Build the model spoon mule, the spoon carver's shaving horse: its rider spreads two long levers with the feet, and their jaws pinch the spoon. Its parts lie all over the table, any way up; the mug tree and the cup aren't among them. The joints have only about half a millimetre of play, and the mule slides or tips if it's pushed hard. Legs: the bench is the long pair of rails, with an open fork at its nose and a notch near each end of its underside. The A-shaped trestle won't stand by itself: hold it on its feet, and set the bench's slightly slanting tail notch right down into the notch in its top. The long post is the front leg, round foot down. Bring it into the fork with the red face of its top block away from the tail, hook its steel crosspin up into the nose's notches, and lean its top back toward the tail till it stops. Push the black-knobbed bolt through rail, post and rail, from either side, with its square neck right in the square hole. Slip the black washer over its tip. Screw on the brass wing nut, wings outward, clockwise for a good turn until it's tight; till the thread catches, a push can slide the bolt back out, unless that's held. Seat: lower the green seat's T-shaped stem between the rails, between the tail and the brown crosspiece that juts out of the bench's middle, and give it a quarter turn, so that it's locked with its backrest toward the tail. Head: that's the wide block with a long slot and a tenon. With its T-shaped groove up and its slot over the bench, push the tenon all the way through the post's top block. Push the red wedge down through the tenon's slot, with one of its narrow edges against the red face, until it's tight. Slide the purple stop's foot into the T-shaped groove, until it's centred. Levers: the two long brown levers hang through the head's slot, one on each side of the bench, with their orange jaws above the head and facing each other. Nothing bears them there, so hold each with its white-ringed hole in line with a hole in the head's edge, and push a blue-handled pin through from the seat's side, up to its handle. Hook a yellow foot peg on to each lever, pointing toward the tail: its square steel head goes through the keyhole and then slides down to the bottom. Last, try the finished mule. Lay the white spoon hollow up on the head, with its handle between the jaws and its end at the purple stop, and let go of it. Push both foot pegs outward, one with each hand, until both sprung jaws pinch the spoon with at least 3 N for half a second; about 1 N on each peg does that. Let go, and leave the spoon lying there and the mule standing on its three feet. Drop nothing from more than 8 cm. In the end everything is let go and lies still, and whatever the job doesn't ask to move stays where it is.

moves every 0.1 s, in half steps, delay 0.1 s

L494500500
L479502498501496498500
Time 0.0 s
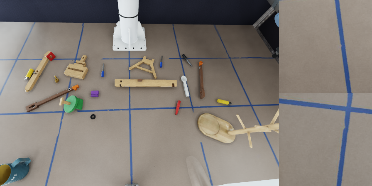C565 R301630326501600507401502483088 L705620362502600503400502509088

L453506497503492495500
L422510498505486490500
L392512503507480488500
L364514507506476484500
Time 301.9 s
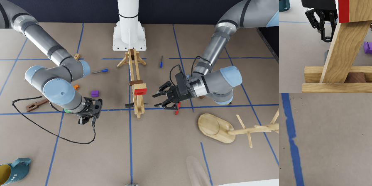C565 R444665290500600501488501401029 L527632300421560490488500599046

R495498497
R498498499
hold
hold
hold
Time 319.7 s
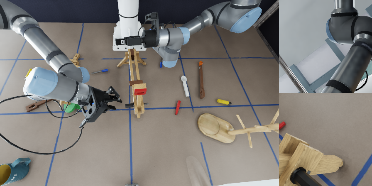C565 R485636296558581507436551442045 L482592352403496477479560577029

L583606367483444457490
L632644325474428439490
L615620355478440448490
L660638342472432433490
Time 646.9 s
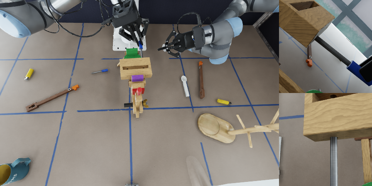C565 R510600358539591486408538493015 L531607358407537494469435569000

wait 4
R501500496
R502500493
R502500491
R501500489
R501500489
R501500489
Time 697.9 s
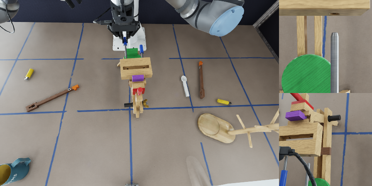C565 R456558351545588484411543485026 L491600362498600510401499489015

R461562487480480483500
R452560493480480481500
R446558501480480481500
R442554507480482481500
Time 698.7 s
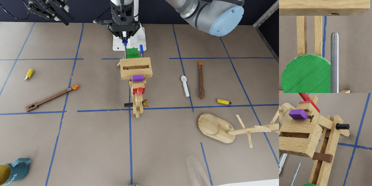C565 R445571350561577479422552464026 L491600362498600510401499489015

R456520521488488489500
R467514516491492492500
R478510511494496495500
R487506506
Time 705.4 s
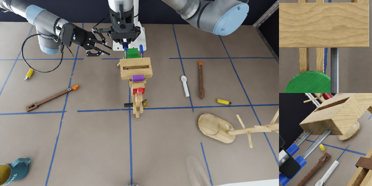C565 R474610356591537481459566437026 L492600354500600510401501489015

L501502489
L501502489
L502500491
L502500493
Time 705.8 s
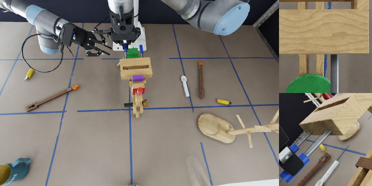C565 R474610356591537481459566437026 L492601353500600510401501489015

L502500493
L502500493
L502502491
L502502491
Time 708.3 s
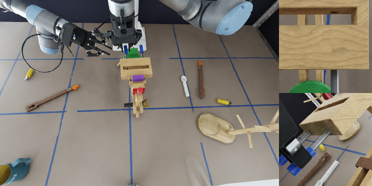C565 R474610356591537481459566437026 L492601350500600510401501489028

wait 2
L498492501
L499484498
L499474498
L499462496
L498454494
L498450494
L498450494
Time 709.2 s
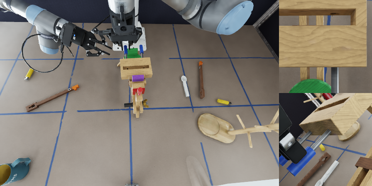C565 R474610356591537481459566437026 L493598350500599510401501489028

L498452494
L498458494
L498462494
L498472494
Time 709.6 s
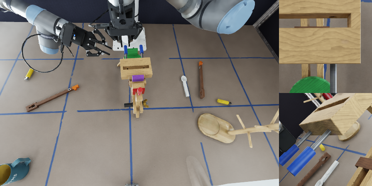C565 R474610356591537481459566437026 L492593349500599510401501489028

L499480496
L499486496
L499490498
L499492498
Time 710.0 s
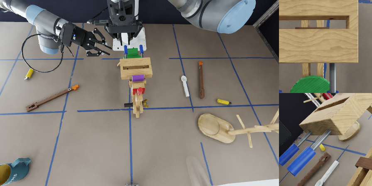C565 R474610356591537481459566437026 L492591349500599510401501489028

L499494498
L499494498
L499496498
hold
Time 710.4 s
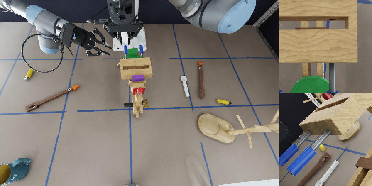C565 R474610356591537481459566437026 L492590349500599510401501489028

hold
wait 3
R495504497497500503500
R485510492488498514500
R468520482474494526500
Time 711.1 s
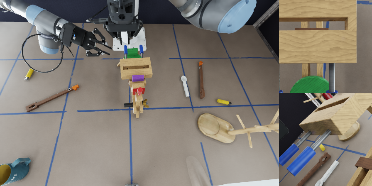C565 R474610356591538481459565436026 L492590349500600510401501489028

R446530472462490541500
R423538465451484554500
R405542461446478564500
R393544463445474568500
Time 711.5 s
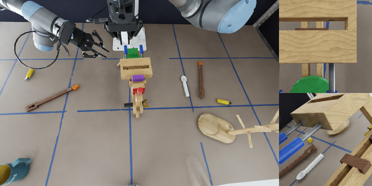C565 R468614353585548478453549427026 L492590349500600510401501489028

R390540466449472567500
R398532474458474561500
R417524481468478547500
R444514487478486532500
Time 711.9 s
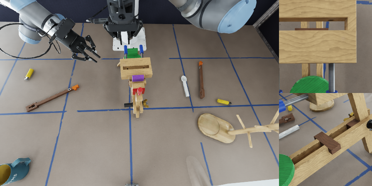C565 R456619349572565474452518414026 L492590349499600510401501489028

R465508494487492519500
R482502495493496511500
R491500497497498505500
R495498497
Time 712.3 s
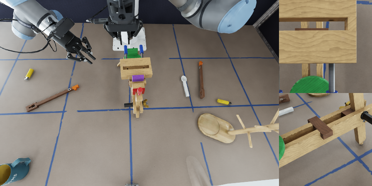C565 R451620348566570473455508411026 L492590349500600510401501489028

R498498499
hold
hold
hold
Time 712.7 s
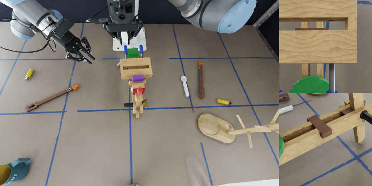C565 R450620348566570473455507411026 L492590349500600510401501489028

R498502499498500501500
R494508493497498505500
R488516487493494512500
R477526480487490520500
R468536470484484530500
R458544463480478539500
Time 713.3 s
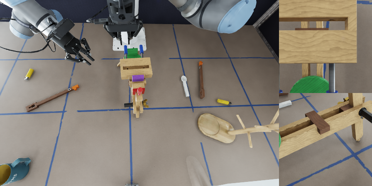C565 R449622346563573472457503410026 L492590349500600510401501489028

R446552458478472546500
R434556453478468552500
R423560450480464558500
R412562449481458562500
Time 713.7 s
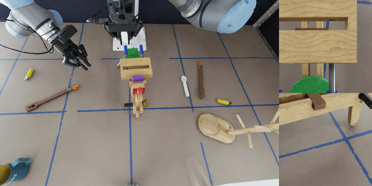C565 R443627341552581472468487406026 L492590349500600510401501489028

R404560449484454565500
R394558452488452566500
R389554456493450567500
R382548460497448568500
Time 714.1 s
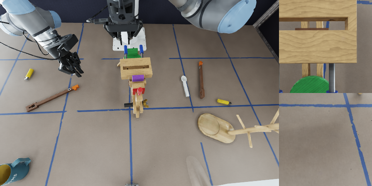C565 R431635335534590473491475404026 L492590349500600510401501489028

R380542467502448564500
R379534471506448563500
R383526478511448557500
R387520484513450552500
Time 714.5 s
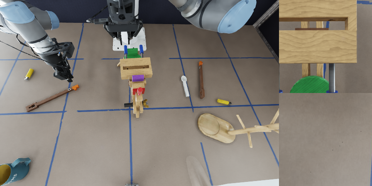C565 R417640331513597478519476405026 L492590349500600510401501489028

R395514490516454547500
R402510494518458540500
R414506498519464536500
R427504501517470528500
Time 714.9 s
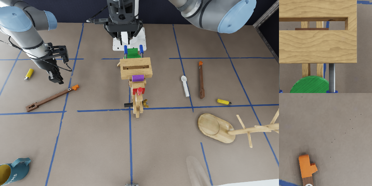C565 R404642329497599485541488410026 L492590349500600510401501489028

R442502501515476523500
R459500502511482516500
R473500500507488510500
R485500500504494505500
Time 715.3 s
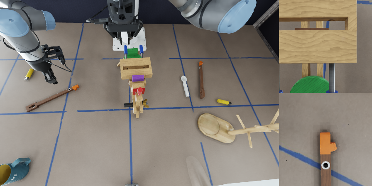C565 R396642330488599490551498414026 L492590349500600510401501489028

R494502500
hold
hold
hold
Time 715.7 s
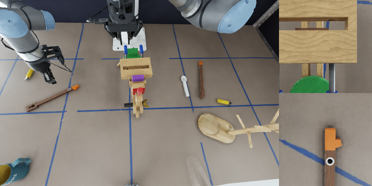C565 R395642330486599491553500415026 L492590349500600510401501489028

R496514493502500499500
R482546476505500494500
R460586456509500487500
R432622441513500481500
R406644436516500476500
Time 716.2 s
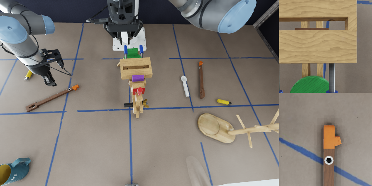C565 R393647327488599493553500415026 L492590349500600510401501489028

R393642442515500475500
R401616456513500480500
R427578474508500485500
R454546486503500491500
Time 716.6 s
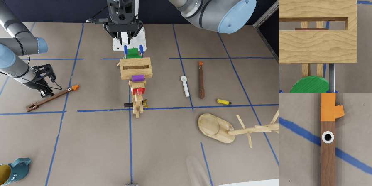C565 R382663320498600499553501415026 L492590349500600510401501489028

R475524493
R487512498
R494504500
hold
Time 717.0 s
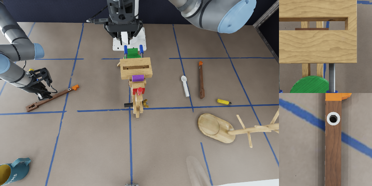C565 R378667319501600501553500415026 L492590349500600510401501489028

hold
hold
hold
hold
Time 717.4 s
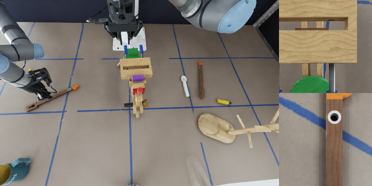C565 R377668319501600500553500415026 L492590349500600510401501489028

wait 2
R502506499500500500509 L500500500500500500505
R502512499500500500509 L500500500500500500505
R502520499500500500509 L500500500500500500505
R502528499500500500509
R502534499
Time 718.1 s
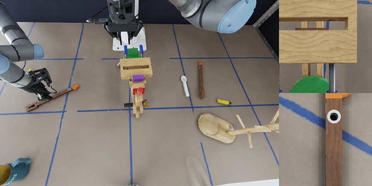C565 R377668319501600500553500415035 L492590349500600510401501489031

R500536500
R501532502
R501526502
R501520502
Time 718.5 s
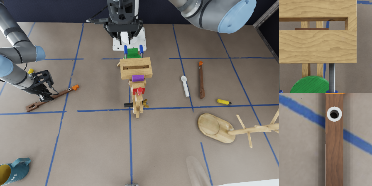C565 R377672319501600500553500415035 L492590349500600510401501489032

R502516501
R502512501
R502510499
R502506499501498502464
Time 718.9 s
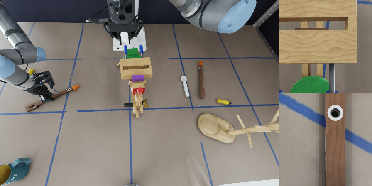C565 R377674319501600500553500415035 L492590349500600510401501489032

R500506500501498502464
R501504502501498502464
R501504502
R501504502500500500480
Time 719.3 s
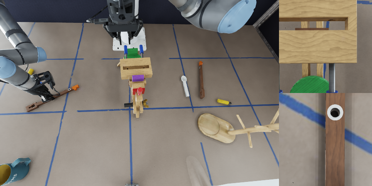C565 R377674318501600500553500415019 L492590349500600510401501489032

R501502502500500500482
R501502502502500499482
R501502502502500499482
hold
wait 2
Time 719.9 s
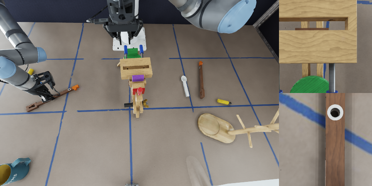C565 R377674318501600501553500415018 L492590349500600510401501489032

hold
R501496502
R501490502
R501482502
R501478502
R499474498
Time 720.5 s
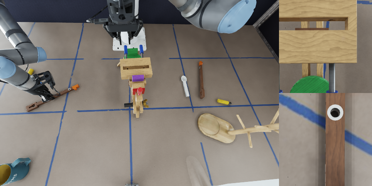C565 R378674319501600501553501415018 L492590349500600510401501489032

R499478498
R499478498
R498480499
R498480501
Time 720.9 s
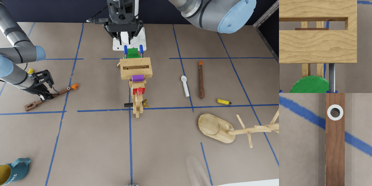C565 R378671319501600501553501415018 L492590349500600510401501489032

R498482501
R500482500
R499484498
R499486498
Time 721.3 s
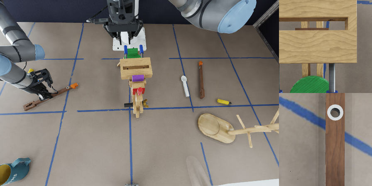C565 R378669319500600501553501415018 L492590349500600510401501489032

R499486498
R499488498
R500488500
R498488501
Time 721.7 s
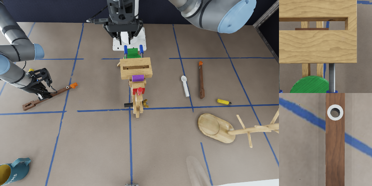C565 R378668319500600501553501415018 L492590349500600510401501489032

R498490501
R498490501
R499490498
R499490498
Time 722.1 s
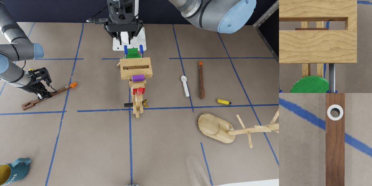C565 R378667319500600501553501415018 L492590349500600510401501489032

R499490498
R499490498
R499490498
R500490500
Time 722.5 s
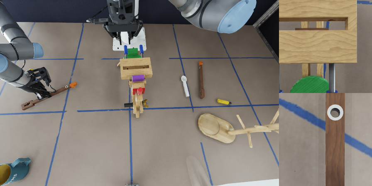C565 R378666319500600501553501415018 L492590349500600510401501489032

R500492500
R500494500
R498494501
R498496499
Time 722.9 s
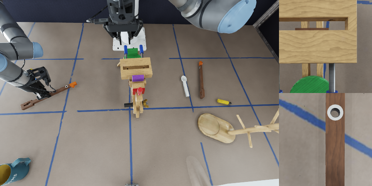C565 R378665319500600501553501415018 L492590349500600510401501489032

hold
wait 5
L542502500
L618502504
L659500507
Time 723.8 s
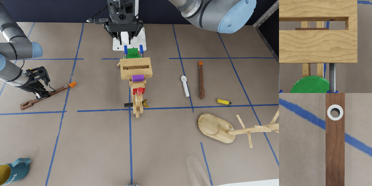C565 R377664319501600501553501415018 L493590349500600510401501490032

L642500506
L602498505
L559498503
L532498501
